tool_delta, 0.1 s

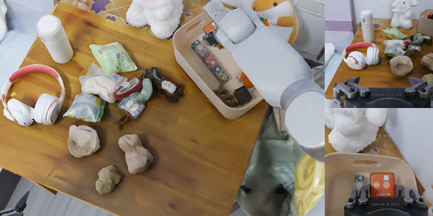R 152 1052 630, -5 85 52, 78 -29 55, 51. L -355 968 173, 24 58 78, 96 0 -29, 102. Camera 1156, 0 94 35, 100 0 0

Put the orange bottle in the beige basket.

R497502516498502502460
